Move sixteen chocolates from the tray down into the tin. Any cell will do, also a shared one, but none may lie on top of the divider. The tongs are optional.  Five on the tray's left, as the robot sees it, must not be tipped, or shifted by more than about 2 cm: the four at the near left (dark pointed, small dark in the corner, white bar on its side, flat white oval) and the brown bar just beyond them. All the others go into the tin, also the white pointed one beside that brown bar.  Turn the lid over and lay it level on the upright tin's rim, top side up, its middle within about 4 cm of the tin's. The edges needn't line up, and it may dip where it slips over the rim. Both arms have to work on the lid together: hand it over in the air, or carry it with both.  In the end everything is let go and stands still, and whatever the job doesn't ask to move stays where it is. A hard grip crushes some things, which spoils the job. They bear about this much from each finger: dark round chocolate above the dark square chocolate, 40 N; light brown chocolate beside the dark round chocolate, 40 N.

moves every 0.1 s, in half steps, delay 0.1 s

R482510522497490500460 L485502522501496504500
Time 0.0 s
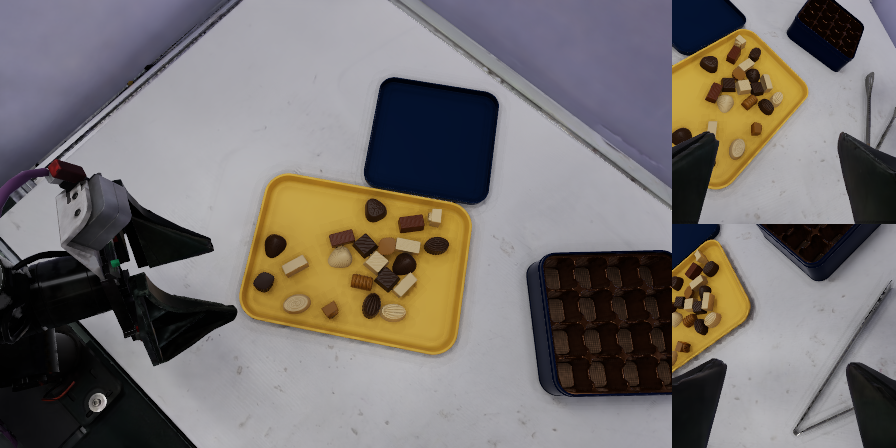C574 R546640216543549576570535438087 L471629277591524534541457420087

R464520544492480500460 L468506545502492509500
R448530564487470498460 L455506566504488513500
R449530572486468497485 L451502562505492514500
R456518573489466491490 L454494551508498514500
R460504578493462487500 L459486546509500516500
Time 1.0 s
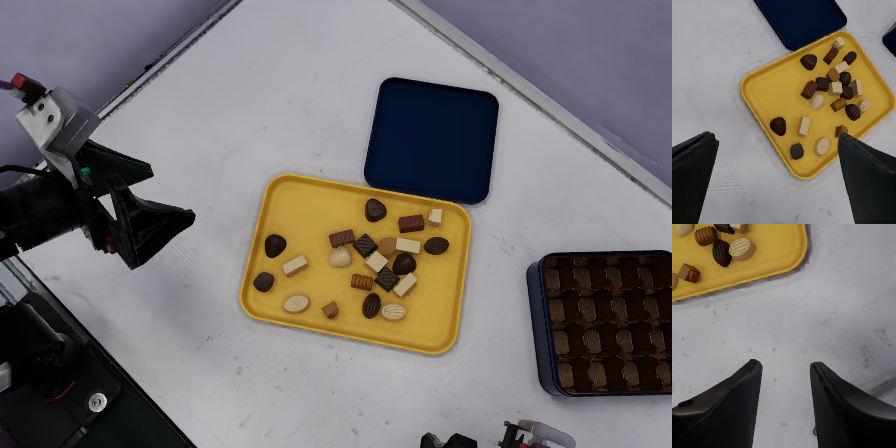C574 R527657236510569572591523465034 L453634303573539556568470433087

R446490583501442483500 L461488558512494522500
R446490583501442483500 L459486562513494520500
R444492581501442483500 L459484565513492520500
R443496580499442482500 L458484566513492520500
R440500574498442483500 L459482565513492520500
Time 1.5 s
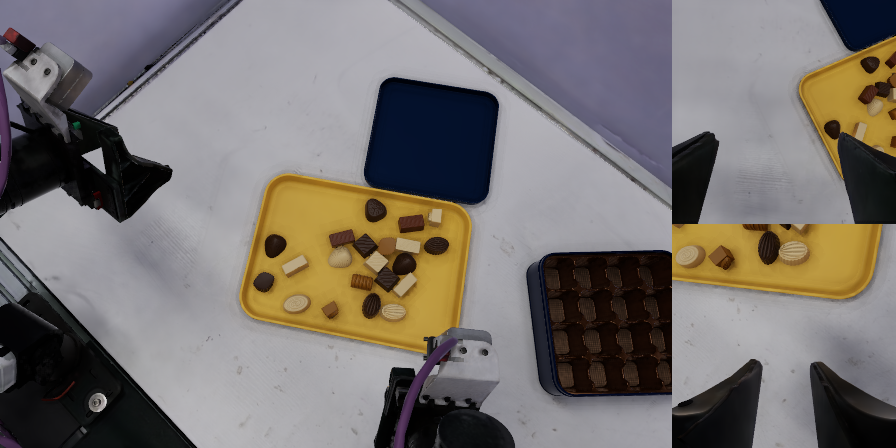C574 R518661249492574567599515495034 L444637315560548564578482441087

R438506571496440481500 L458480569513492518500
R438510568495440483500 L456482570513492518500
R437514567496442481500 L455480575515492516500
R435514565496444481500 L456476576516494515500
R435516560498448483500 L474468557518500508500
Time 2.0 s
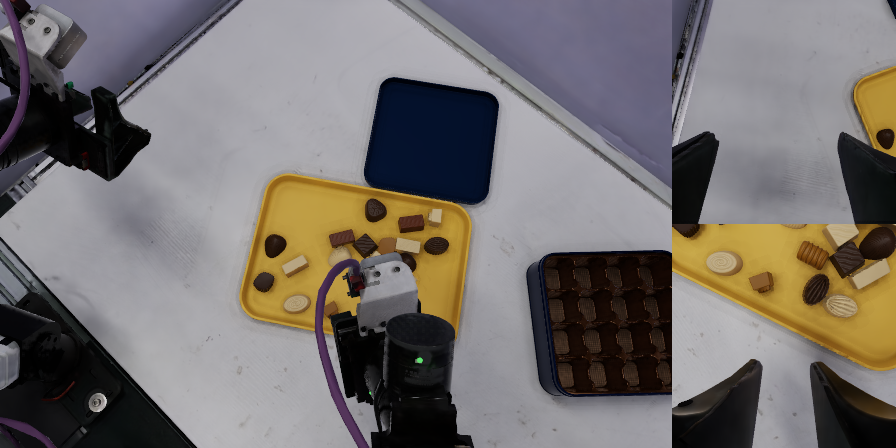C574 R507666263478579557596507527034 L434641328546556569585493449087

R441516557498452486500 L490460539518504502500
R459506538499466490500 L506452521518508499500
R469510529500474492500 L512452516517508498500
R474512522502480493500 L511456515516506496500
R476504522503484494500 L511462512514506495500
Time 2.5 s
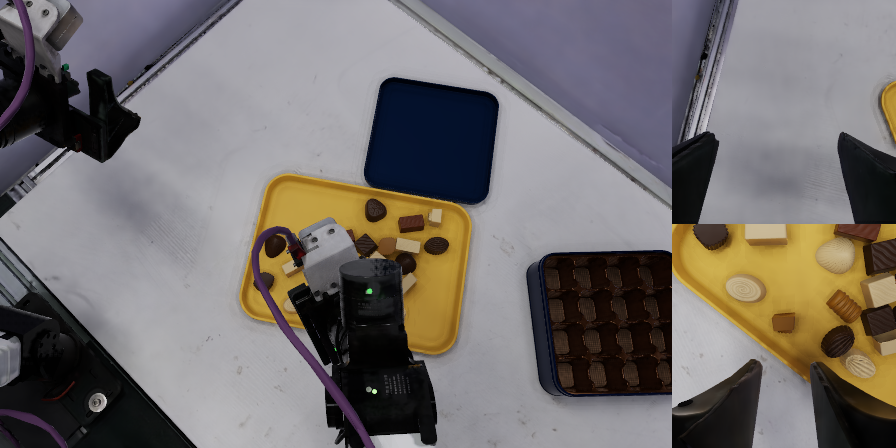C574 R499672271472583549588502547034 L430641332542557570587497450087

R478510523503488497500 L511462512513506496500
R484508521504490499500 L511464512513506496500
R489502521506494500500 L510464510513506496500
R488500522508494500500 L510464510513506496500
R488498525508494500500 L510464510513506496500
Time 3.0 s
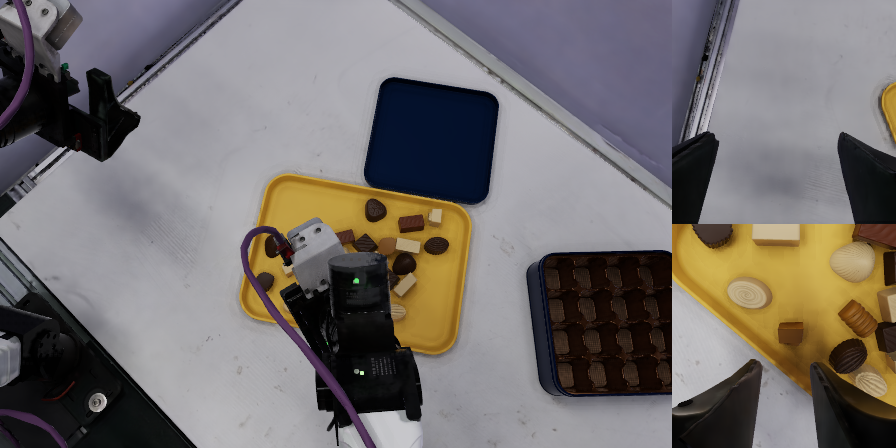C574 R497677272471584545586502550034 L430641332542557571587497450087

R488498522510494499500 L510464510513506496500
R488504519508494500500 L510464510513506496500
R489506518508494500500 L510464510513506496500
R489508515508496500500 L510464510513506496500
R491514511506496500500 L510464510513506496500
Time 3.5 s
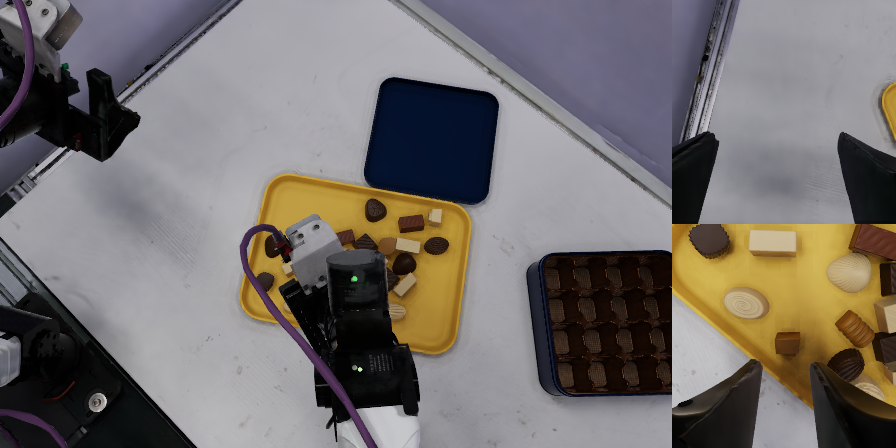C574 R496678274471583547586501551034 L430641333542557571587498450087

R491512508 L511466509512506495500
R491506508 L510472507510504496500
R491502508 L506484503506502497500
R491500505 L503492500
R491502505 L500494500
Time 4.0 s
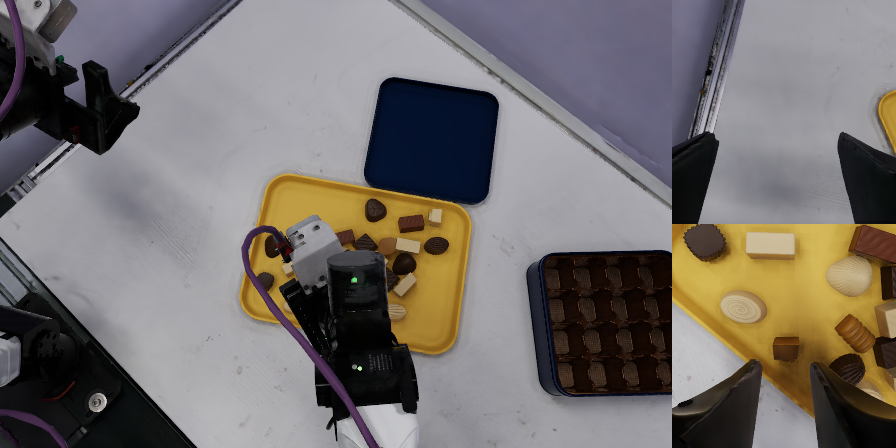C574 R496679274471583548586501551034 L431637334545553572586499448087

R491500505 L501494499
R491500505 L501494499
R491500505 L501494499
R491500505 L501494499
R491500505 L501494499
R493502504 L501494499
R494502503 L503496500
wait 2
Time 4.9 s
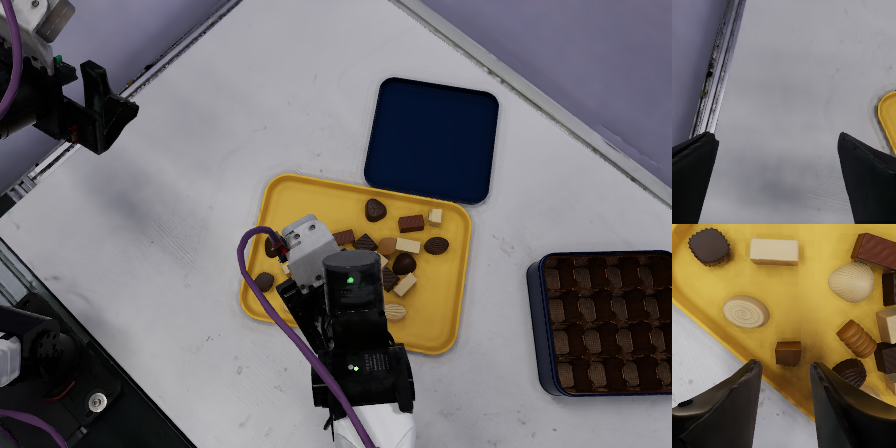C574 R495679275471582549586500552034 L431636334545552573586499448087

hold
hold
R500506500
R500510503
R501514504
R501516504
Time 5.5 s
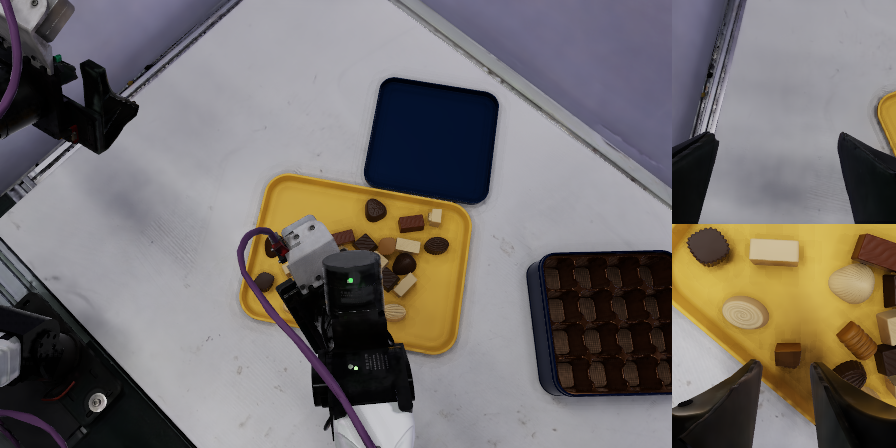C574 R495680275471582549585500552034 L431636334545552573586499448087

R500516503
R500514503
R501512504
R501512504
R500512503
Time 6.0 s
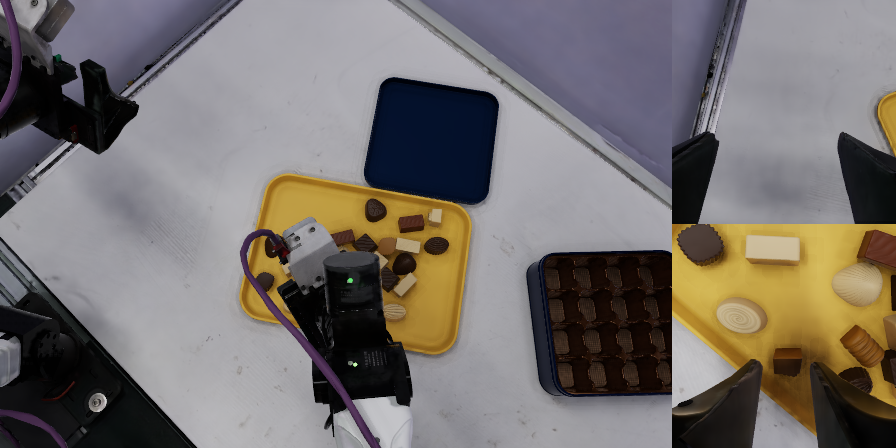C574 R495684275470583548585500552034 L431636334545552573586499448087

R501512501
R501510501
R501508501
R500506503
R501506501
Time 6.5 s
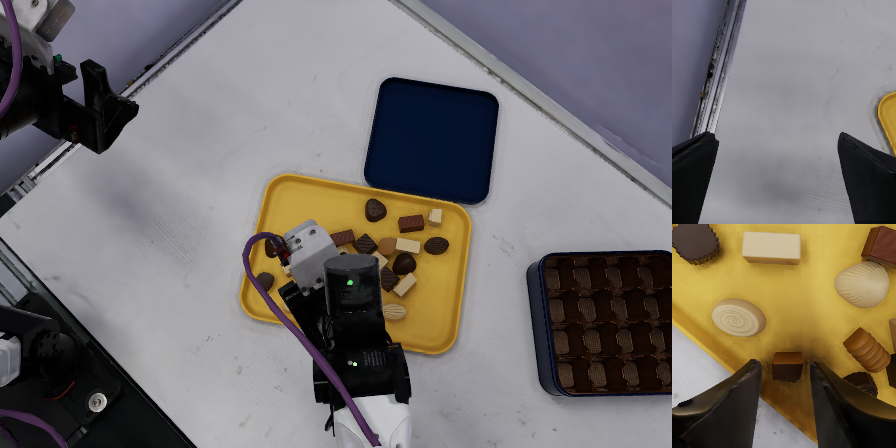C574 R495686275470582548585500552034 L431636334545552573586499448087

R500504503
R501502501
hold
hold
hold
R501498501500502500478
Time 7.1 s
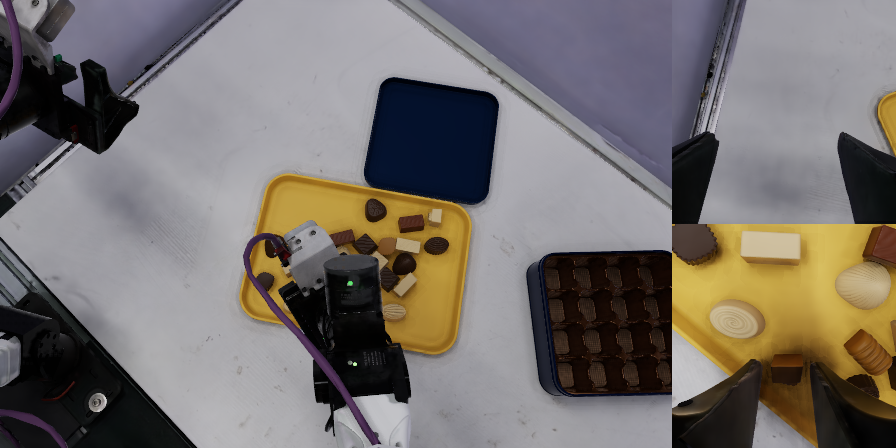C574 R495687275470582548585500552034 L431636334545552573586499448087

R501498501500502500478
R501498501500502500484
R503500500500502500493
R501500499500502500493
R503500500500502500493
R503470500
R501442499
R503414500499504501490
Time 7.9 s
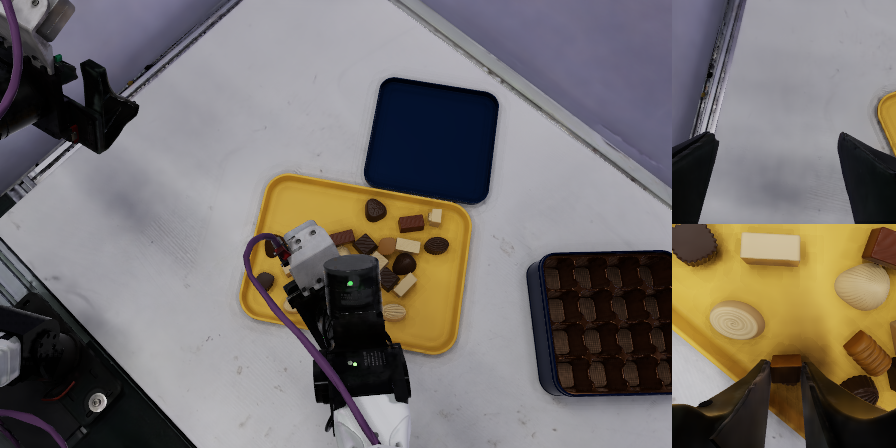C574 R495686275470582548585500552020 L431636334545552573586499448087

R501386501500506500490
R515370502503512500490
R528366495503516500504
R554380485503522500500
R576394482503524500490
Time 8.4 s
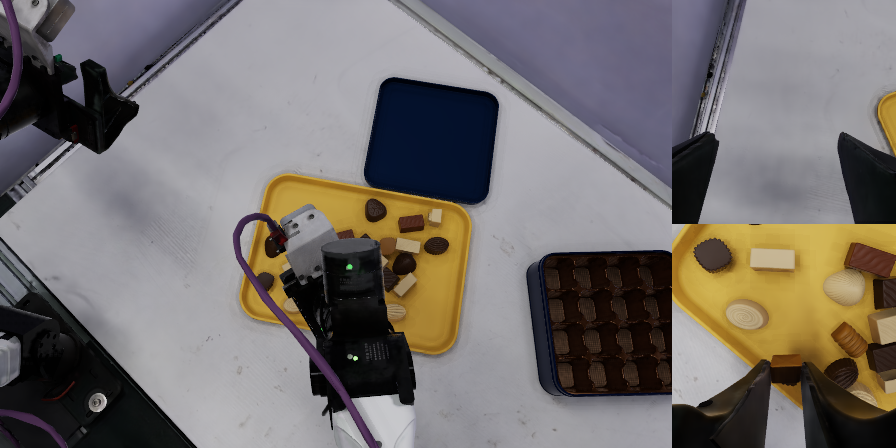C574 R495674276471583547586501551020 L431636334545552573586499448087

R599416477501530499490
R608428479503532497490
R607434480504532499504
R601438480506530497500
R600442476504530499490
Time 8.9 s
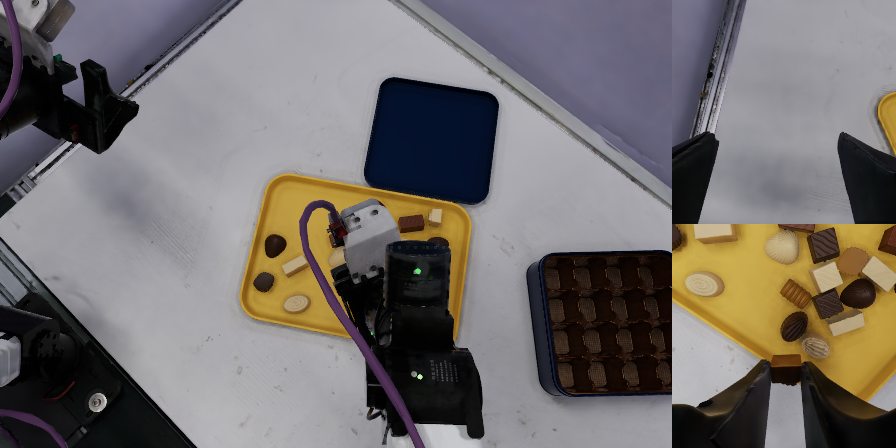C574 R511666274478583551592501538020 L431636334545552573586499448087

R600448473504532499490
R600452470501532499490
R599454469501534499504
R599454469501534499500
R599452469501534499490
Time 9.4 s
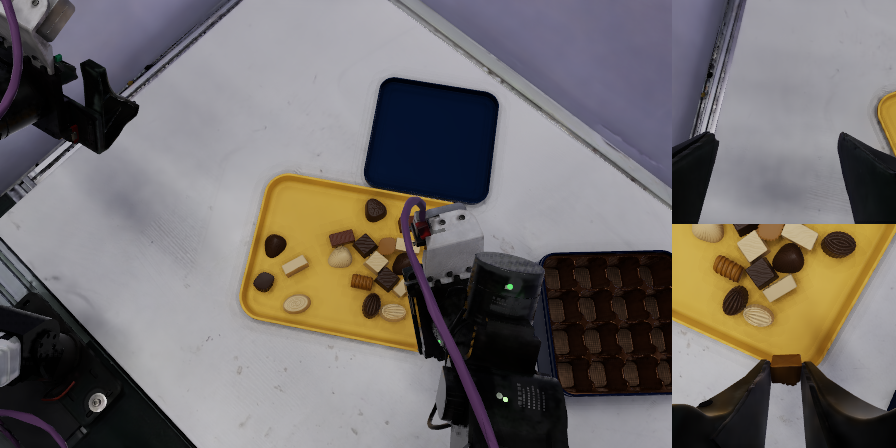C574 R529663271487583554597501522020 L431636334545552573586499448087

R600446470503536497490
R600442473504536496490
R601438477507536496504
R601436480507536496500
R603442479507536496490
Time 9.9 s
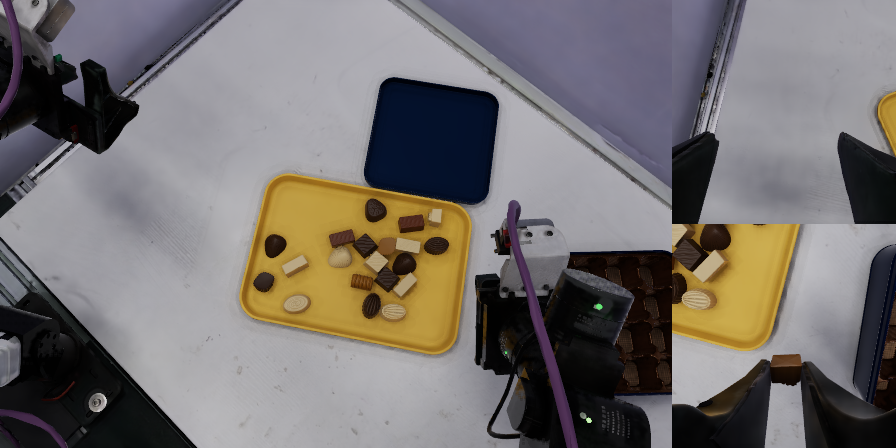C574 R546662267496584554600502504020 L431636334545552573586499448087

R603450479506536497490
R601464477504534496490
R601474477503534497504
R601484477500534497500
R603492479499534499490
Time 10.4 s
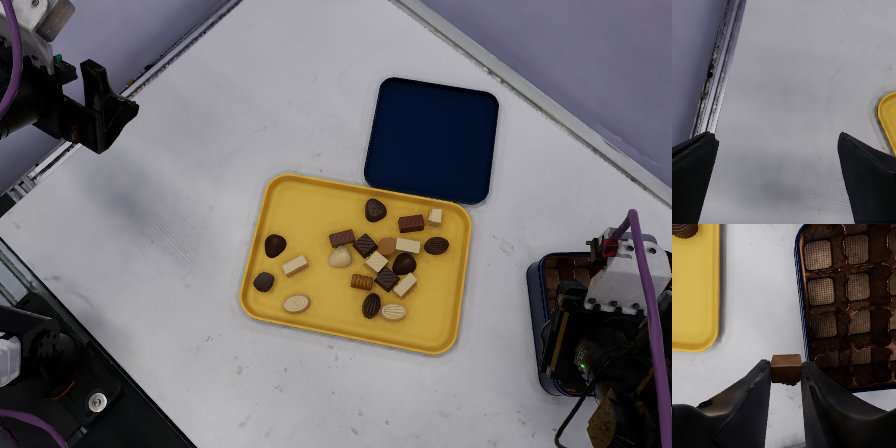C574 R563657264507582557599501486020 L431636334545552573586499448087

R604494477499534499490
R603494476499534499504
R603492476499532499500
R603492476500530500490
R603492476500530500490
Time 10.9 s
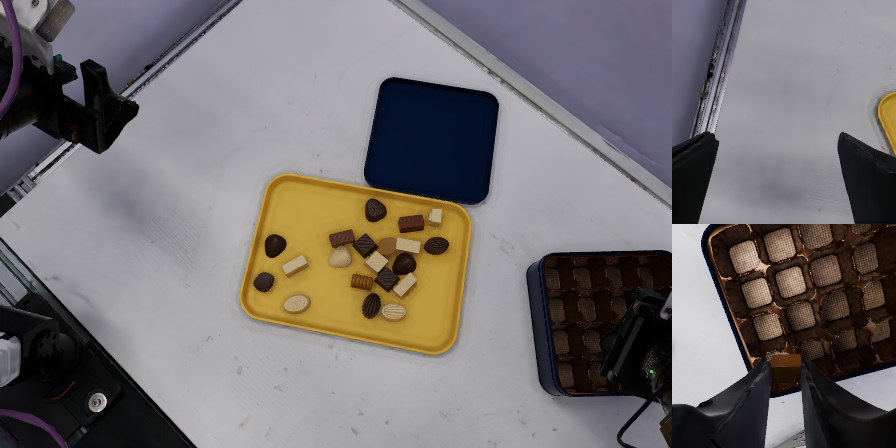C574 R581660261516582554595501470020 L431636334545552573586499448087

R602494471499528499504
R594496473499526499500
R587496474499524499490
R562494478499518499490
R550500481499516499504
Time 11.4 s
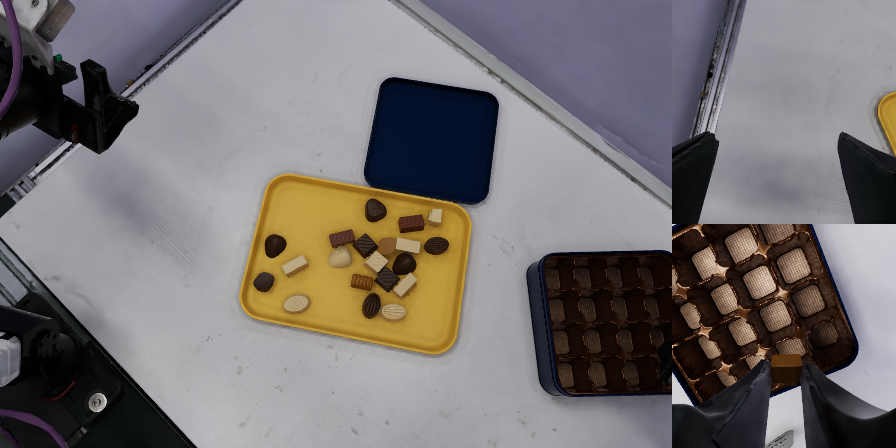C574 R598662259523582552591501458020 L431636334545552573586499448087

R540504482499512499500
R536500486500512500490
R536504489501510499490
R534502490502510496504
R529496493503508494500
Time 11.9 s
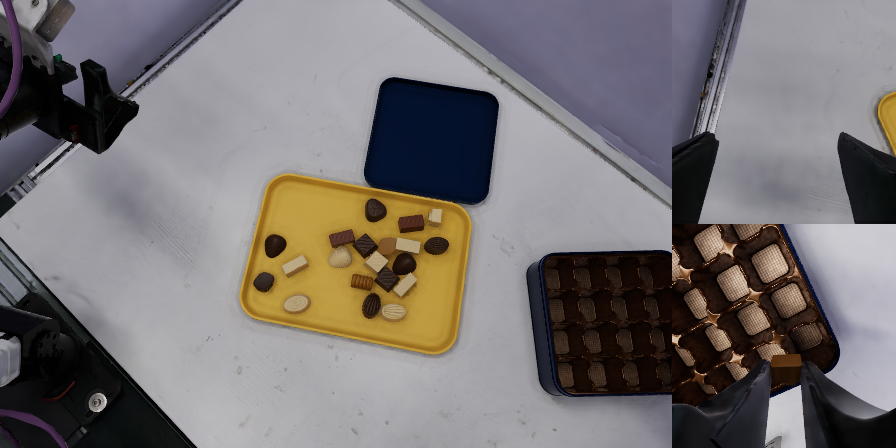C574 R603666256524584549589501455020 L431636334545552573586499448087

R527500494503508494490
R523506492502506496490
R520510489500506497504
R519514488500506497500
R520516489500506497490
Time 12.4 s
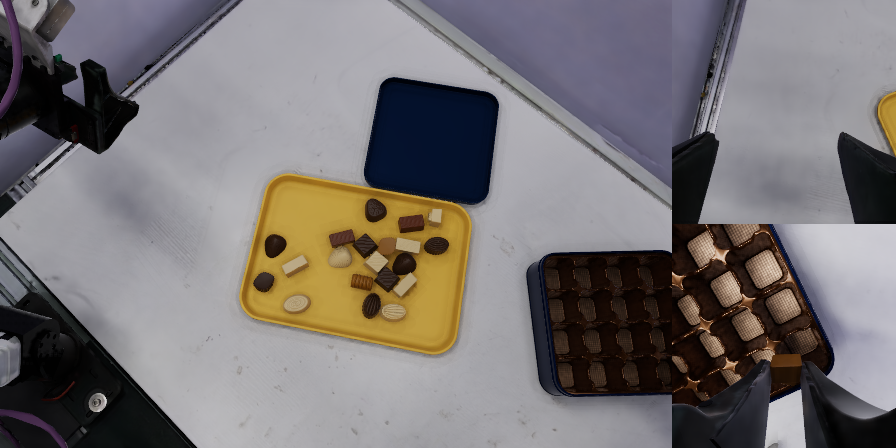C574 R604667257525583550589501455020 L431636334545552573586499448087

R519514488500506497490
R520510489500506497504
R519504491500506497500
R519500491500506497490
R517500489500506497490
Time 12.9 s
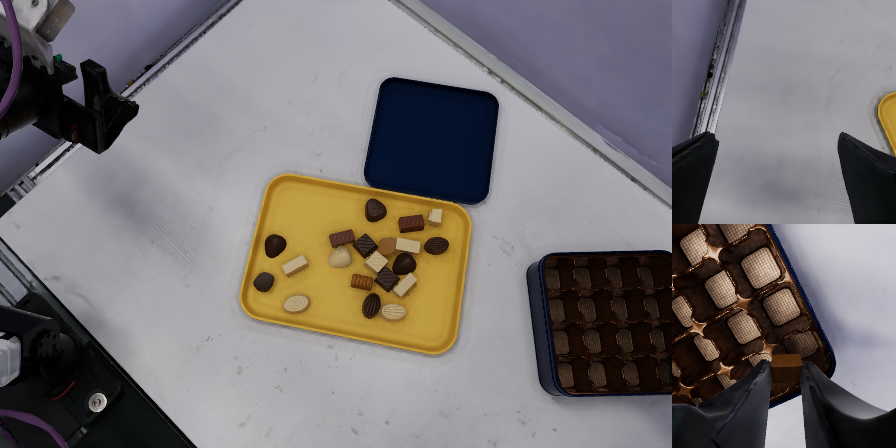C574 R604670257525583550589501454020 L431636334545552573586499448087

R517500489500506497504
R517498489500506497500
R516498488500506497490
R517496489500506497490
R516498488500506497504
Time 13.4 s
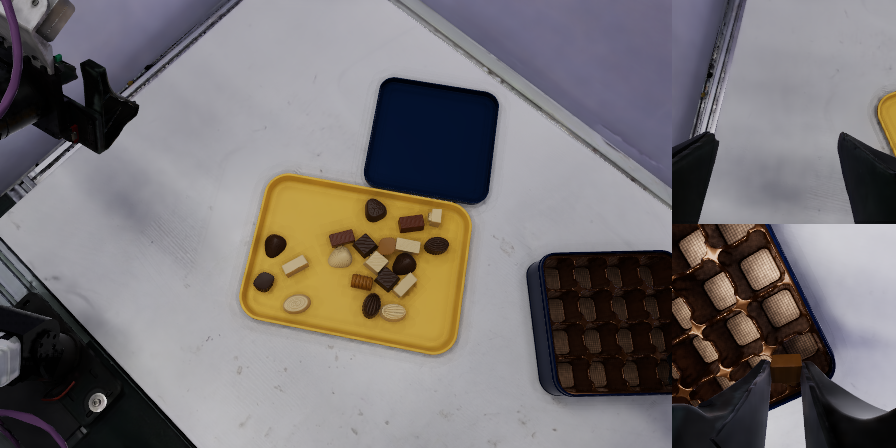C574 R604670257525583550589501454020 L431636334545552573586499448087

R516496488500506497500
R516496488500506497490
R516494488500506497490
R517492489500506497490
R515492489500506497504
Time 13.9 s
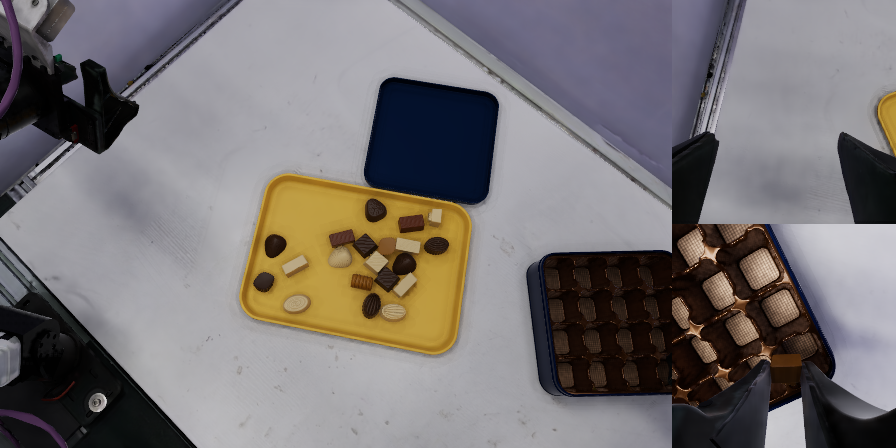C574 R605671257525583550589501454020 L431636334545552573586499448087

R510494493
R506494497500504500490
R504494499
R504494499
R504494499500502500504
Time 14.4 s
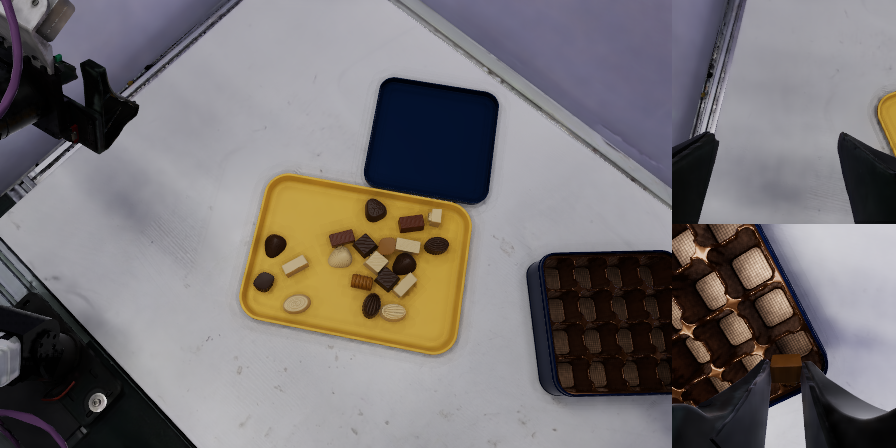C574 R606671256526583550588501453020 L431636334545552573586499448087

R504494499
R504492499500502500490
R504494499
R504494499
R504494499500502500504
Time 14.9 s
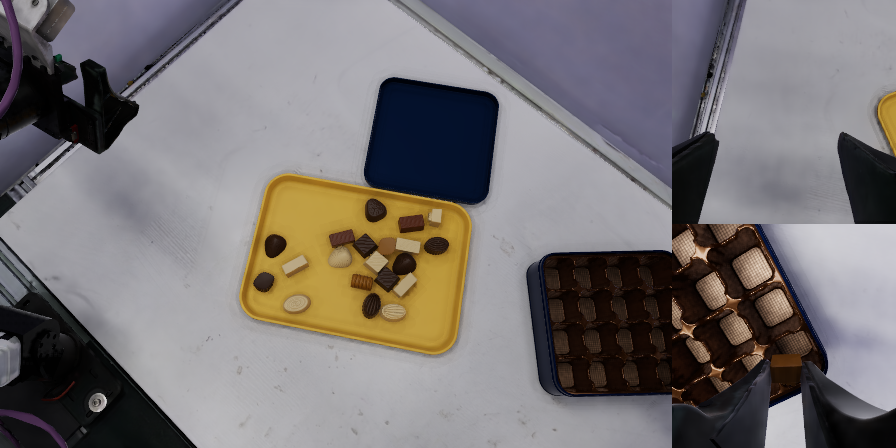C574 R606671256526583550588501453020 L431636334545552573586499448087

R504494499
R504492499500502500490
R506502497
R507512496500502500504
R507520496
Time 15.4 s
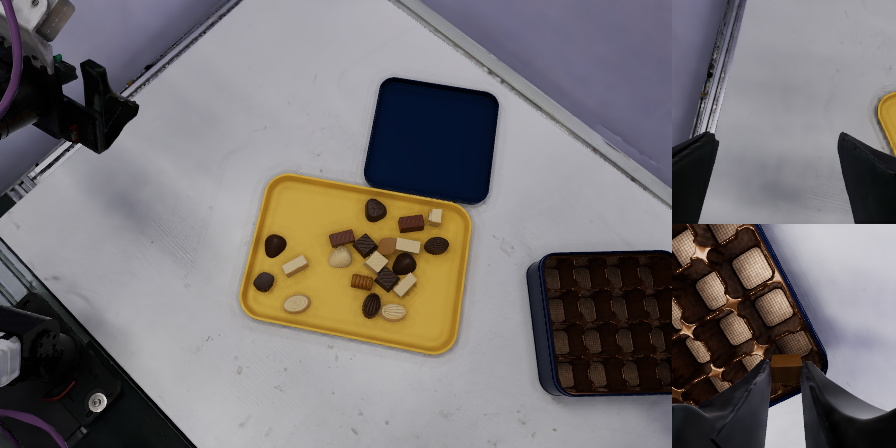C574 R606671256526583550588501453020 L431636334545552573586499448087

R506526495499502499490
R504528496
R503526497500502500504
R506522500
R506520500501502499490
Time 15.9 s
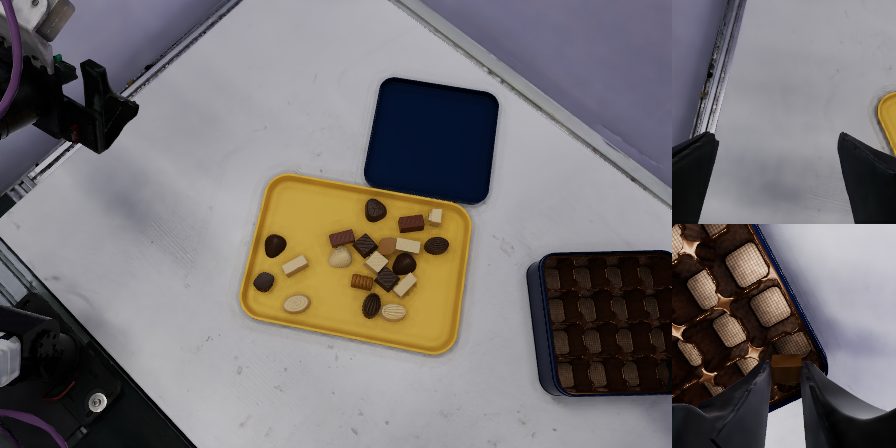C574 R606674255526583550588501453020 L431636334545552573586499448087

R506518500
R504518499501502499504
R504514499
R504510499500502500490
R506504500
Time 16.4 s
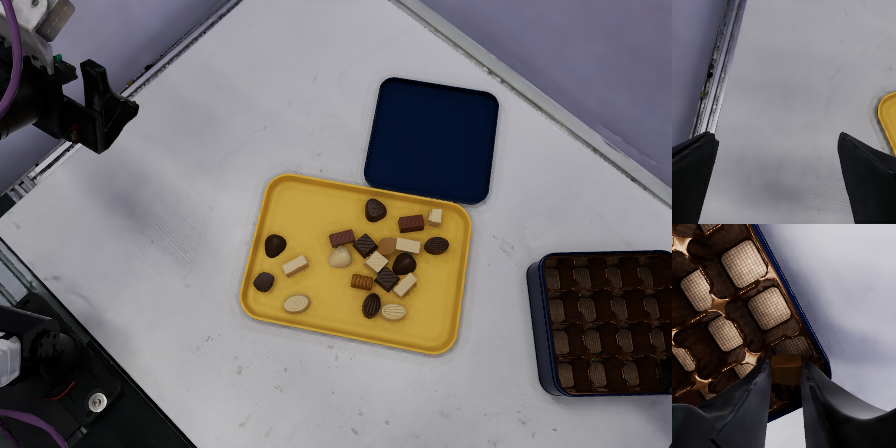C574 R606677255526582550588500453020 L431636334545552573586499448087

R504504499500502500504
R504504499
R504502499500502500490
R504502499
R504502499500502500504
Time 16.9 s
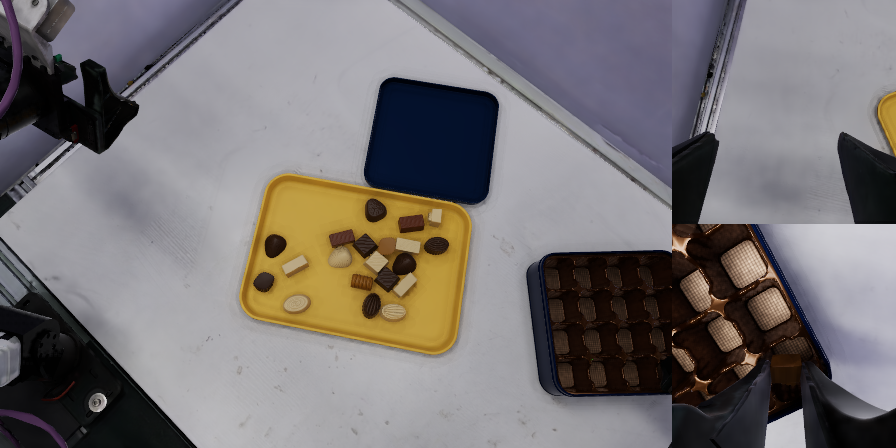C574 R606677255526582550588500453020 L431636334545552573586499448087

R504502499
R504502499500502500490
R504502499
R503502500500502500504
hold
